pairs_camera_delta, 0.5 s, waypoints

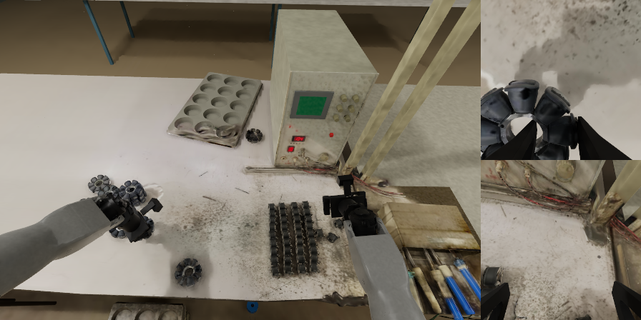R 349 132 844, 9 -21 97, 99 -13 -12, 89. L -333 251 832, 14 54 83, 67 56 -48, 35. Base. Camera 841, 0 -65 -76

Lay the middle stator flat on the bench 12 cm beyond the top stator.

R: position x=+0 y=+0 z=+0 rotation rx=+0.1 ry=+0.0 rz=+0.0 | L: position x=+141 y=+32 z=-10 rotation rx=-0.7 ry=+5.3 rz=+7.4 grip=-35 | base forward=+0 left=+0 turn_left=+0.0
